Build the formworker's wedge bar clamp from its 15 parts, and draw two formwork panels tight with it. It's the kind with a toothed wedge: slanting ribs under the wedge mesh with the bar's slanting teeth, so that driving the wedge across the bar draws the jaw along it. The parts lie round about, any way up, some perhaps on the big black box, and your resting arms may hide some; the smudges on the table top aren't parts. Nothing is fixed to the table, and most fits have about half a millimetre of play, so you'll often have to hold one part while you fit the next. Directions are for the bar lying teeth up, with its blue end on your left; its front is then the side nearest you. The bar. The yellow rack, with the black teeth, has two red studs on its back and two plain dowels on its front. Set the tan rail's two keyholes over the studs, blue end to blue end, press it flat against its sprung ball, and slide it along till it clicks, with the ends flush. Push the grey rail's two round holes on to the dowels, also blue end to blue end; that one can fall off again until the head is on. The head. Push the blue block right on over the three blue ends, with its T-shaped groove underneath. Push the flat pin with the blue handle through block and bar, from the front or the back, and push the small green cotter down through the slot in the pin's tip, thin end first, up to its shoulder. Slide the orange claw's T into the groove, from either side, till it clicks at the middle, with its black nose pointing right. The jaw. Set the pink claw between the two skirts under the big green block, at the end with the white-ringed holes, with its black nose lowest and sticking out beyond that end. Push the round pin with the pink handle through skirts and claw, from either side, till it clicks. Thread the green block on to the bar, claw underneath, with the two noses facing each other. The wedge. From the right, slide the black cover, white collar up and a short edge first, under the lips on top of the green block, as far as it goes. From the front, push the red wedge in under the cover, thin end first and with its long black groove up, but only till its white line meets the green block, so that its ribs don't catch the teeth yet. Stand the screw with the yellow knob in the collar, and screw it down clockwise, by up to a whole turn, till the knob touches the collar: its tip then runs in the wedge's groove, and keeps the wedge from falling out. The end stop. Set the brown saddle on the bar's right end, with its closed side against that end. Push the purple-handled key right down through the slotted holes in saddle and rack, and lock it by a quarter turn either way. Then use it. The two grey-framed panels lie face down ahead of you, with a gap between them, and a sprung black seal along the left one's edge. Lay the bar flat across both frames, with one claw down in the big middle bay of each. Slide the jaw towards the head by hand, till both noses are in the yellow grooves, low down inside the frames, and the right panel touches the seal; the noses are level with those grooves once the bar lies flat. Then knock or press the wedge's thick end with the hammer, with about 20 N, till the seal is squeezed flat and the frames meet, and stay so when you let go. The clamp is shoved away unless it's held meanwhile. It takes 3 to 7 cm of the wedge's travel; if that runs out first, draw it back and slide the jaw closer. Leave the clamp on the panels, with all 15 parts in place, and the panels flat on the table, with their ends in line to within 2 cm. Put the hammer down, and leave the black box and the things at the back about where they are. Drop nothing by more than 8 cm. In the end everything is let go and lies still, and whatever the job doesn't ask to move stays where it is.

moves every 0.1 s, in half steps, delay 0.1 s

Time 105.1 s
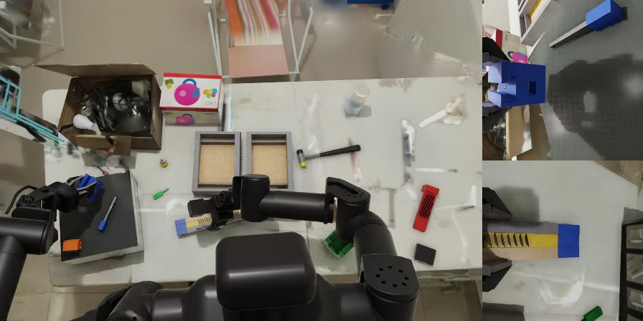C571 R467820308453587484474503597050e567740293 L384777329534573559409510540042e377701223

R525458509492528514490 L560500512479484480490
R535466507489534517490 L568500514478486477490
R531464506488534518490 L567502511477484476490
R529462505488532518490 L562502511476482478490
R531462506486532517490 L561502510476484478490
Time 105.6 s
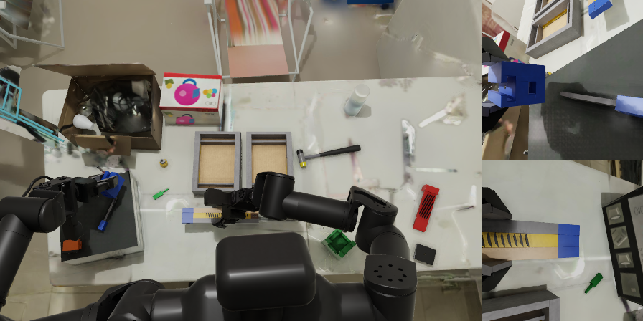C571 R474813310442581491497509600050e580743287 L398777332540576552408532524042e376698232

R532462508485532519490 L561504510476484478490
R534462509485532519490 L559506509476484478490
R534464509485532519490 L561506510476484478490
R533464511484532521490 L559508509473482478490
R533464511484530521490 L559508509473482478490
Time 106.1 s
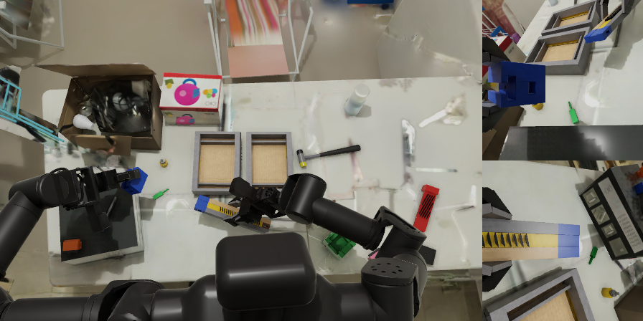C571 R486805311429570499526527593050e594746272 L417777335551576541418557497042e375691247

R534462512484530521490 L557508508476482478490
R536462513483530523490e530504437 L558508506476482478490
R538464514483528523490e525504436 L560510507475484479490
R537464511480528523490 L561508508475484479490
R536464513480528523490 L560508507476482478490
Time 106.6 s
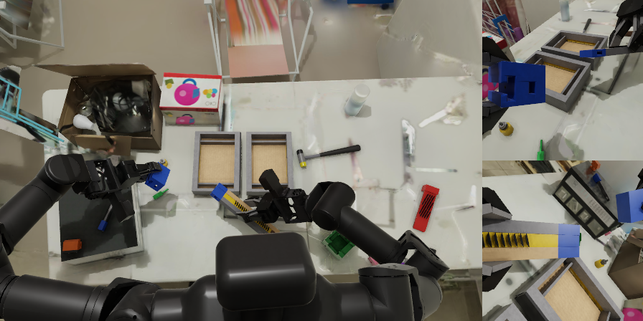C571 R497799312419558508542548577050e603747257 L434777338561572533434569470042e378687261

R540464515481526522490 L558508506476482478490
R540464515481526522490 L560510507476482478490
R542464516480524523490 L561508510476482478490
R541466513479524525490 L561508508476484478490
R542468516480524523490 L561506510476484478490
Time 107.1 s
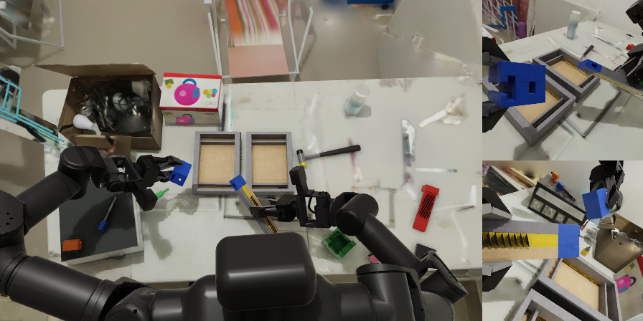C571 R507791314412544516545571554050e609744245 L450778340571564529458572445042e382688272

R542468514479522525490 L561506510476482478490
R544468515479522525490 L562506511476482478490
R544468515479522523490 L563506509474484477490
R526478512490514515490 L563506509476484478490
R508490511500504504490 L563506509476482478490
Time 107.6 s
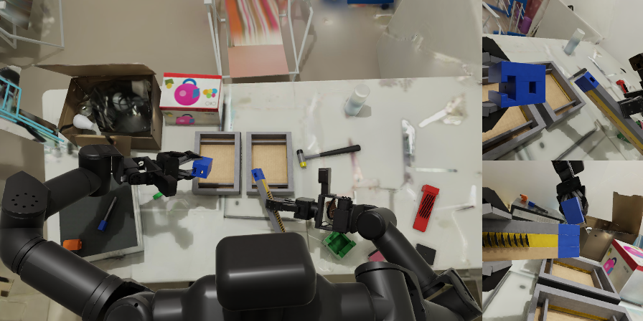C571 R518785315408531525537588530050e613741237 L466778344580554528484563424042e388692281

R498490508 L563506509476482478490
R497488510 L565504506476484478490
R497488510 L564504508476484478490
R497486510 L565504510477482476490
R497486510 L565506510475482475490
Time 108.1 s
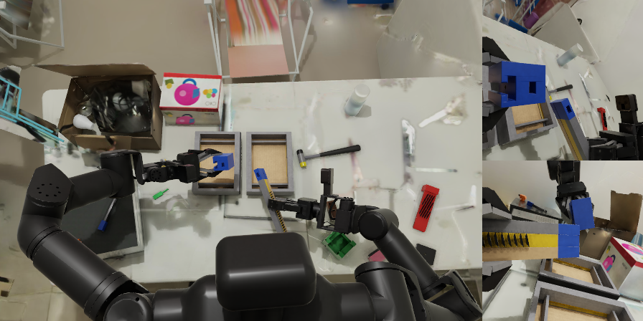C571 R519786315408531525537588529050e613740237 L483779346585543530509545411042e394699287

R497488510e493506496 L564506508474482477490
R495488509e493506496 L560504507477484479490
R495486509 L552504505483488482490
R496486507 L541504504485490485490
R497486510 L521502503492494493490
